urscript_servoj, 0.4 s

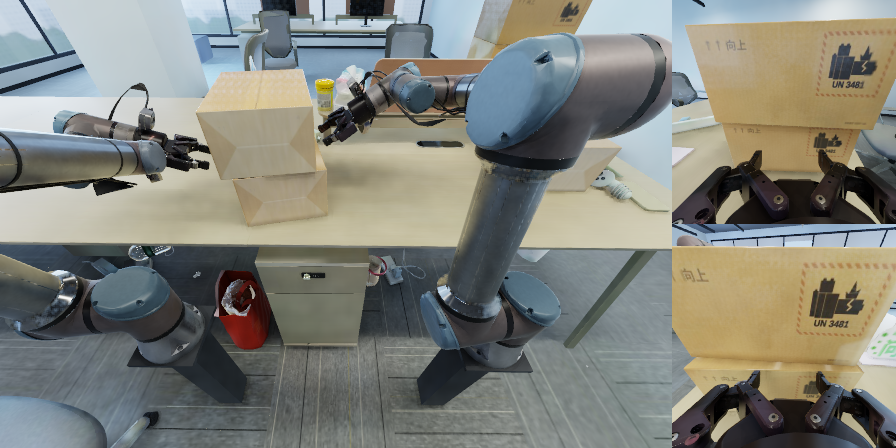R joints 100 -79 96 -102 -30 86, 474 36 168, -18 84 -51, 98 21 0, 87. L joints 97 -104 133 -135 -156 -107, 379 353 143, 23 -89 -40, -97 -25 0, 88. Camera -278 -18 514, 72 1 -69, 1 -100 0
servoj([1.7430, -1.3849, 1.6684, -1.7854, -0.5253, 1.5065]) # right
rq_move(1) # right
servoj([1.6940, -1.8128, 2.3200, -2.3621, -2.7217, -1.8685]) # left
rq_move(0) # left

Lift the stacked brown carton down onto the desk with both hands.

servoj([1.7748, -1.4081, 1.7079, -1.9178, -0.4874, 1.6378]) # right
rq_move(0) # right
servoj([1.6821, -1.7996, 2.3305, -2.3968, -2.7295, -1.8818]) # left
